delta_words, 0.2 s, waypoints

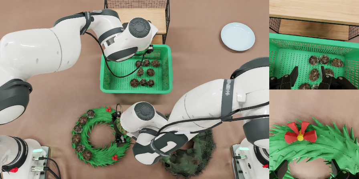R -120 1019 172, -41 91 -8, 20 0 -98, 89. L -4 900 524, -1 95 30, 99 -2 10, 51. Camera 1051, -2 93 36, 100 2 0

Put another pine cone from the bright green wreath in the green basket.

R right 4 down 13 near 1 tipright 1 L left 36 up 19 near 55 tipnear 2 ccw 5 open 5
